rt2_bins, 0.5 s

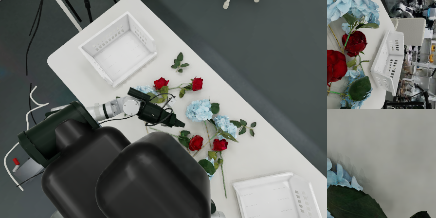R 81 -270 113, 1 5 -100, -100 -5 -2, 60. L 260 29 222, 41 -85 -34, 15 -30 94, 51. Camera 153 20 1056, 13 13 -98, 72 -69 0

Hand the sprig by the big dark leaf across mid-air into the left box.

0 141 141 139 134 125 144 198 122 127 129 131 120 117 107
